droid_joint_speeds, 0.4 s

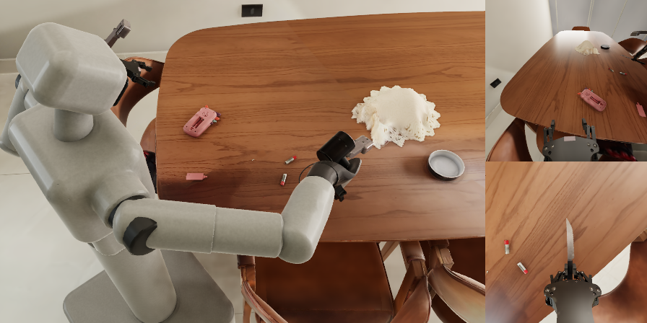R joints 79 40 -96 -66 130 56 -41, 541 -270 68, 18 1 -98, 6 -100 0, 13. L joints 24 27 -45 -111 -3 37 -67, 355 425 141, 73 -33 -59, -40 -92 1, 71. Camera -85 -644 1162, 37 46 -81, 78 -62 0

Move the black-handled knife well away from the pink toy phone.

[-0.02, -0.03, 0.01, 0.24, -0.10, 0.05, 0.15, 1.00, 0.00, 0.00, 0.00, 0.00, 0.00, 0.00, 0.00, 0.01]
